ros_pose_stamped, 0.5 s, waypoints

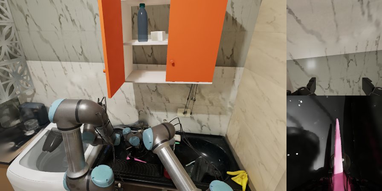R 499 251 -141, -7 -19 -98, -99 16 3, 25. L 406 527 507, 84 24 48, -25 97 -5, 88. Camera -545 1 996, 90 14 -41, 15 -99 0
right_pose: {position: {x: 0.4988, y: 0.2512, z: -0.1405}, orientation: {x: 0.645, y: -0.758, z: 0.051, w: 0.087}}
right_gripper: {position: 0.0246}
left_pose: {position: {x: 0.4065, y: 0.5269, z: 0.5069}, orientation: {x: -0.085, y: 0.502, z: 0.098, w: 0.855}}
left_gripper: {position: 0.0876}

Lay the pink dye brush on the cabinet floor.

right_pose: {position: {x: 0.5005, y: 0.2535, z: -0.0925}, orientation: {x: 0.646, y: -0.757, z: 0.047, w: 0.085}}
right_gripper: {position: 0.0003}
left_pose: {position: {x: 0.4064, y: 0.5274, z: 0.5071}, orientation: {x: -0.084, y: 0.501, z: 0.099, w: 0.856}}
